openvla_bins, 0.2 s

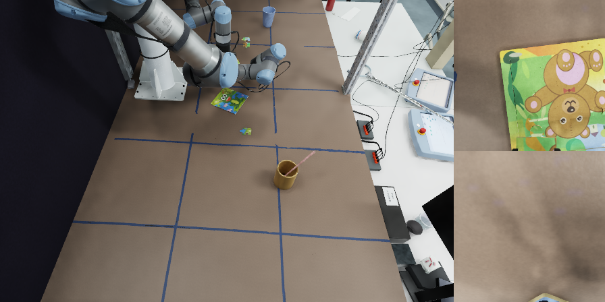R 95 -444 1506, -50 8 86, -65 63 -43, 0. L -18 -461 1479, 0 57 82, 100 -8 5, 39. Camera 1004, 0 -57 -82

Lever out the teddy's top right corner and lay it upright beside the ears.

128 128 128 128 128 128 1 133 124 132 128 122 120 0
